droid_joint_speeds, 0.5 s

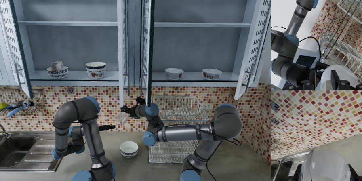R joints -19 -71 -126 -13 63 63, 408 72 415, 71 54 -45, 16 -75 -65, 69. L joints -49 -111 -135 52 -43 162, 336 156 344, -2 -99 12, 88 -8 -46, 28. Camera -774 10 1057, 93 -1 -37, -1 -100 0

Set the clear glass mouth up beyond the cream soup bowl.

[0.00, 0.00, 0.00, 0.00, 0.00, 0.00, 0.67, -0.26, 0.23, 0.05, -0.36, 0.25, 0.10, 0.68]
